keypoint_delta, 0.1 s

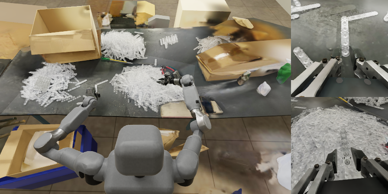R 148 1062 878, -67 58 47, 56 -1 83, 33. L -408 1112 770, -16 64 75, 98 2 19, 17. Camera 1140, 2 83 55, 100 -3 0

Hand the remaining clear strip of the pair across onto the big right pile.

R475468487489495482488485505 L509473487504492504530489516
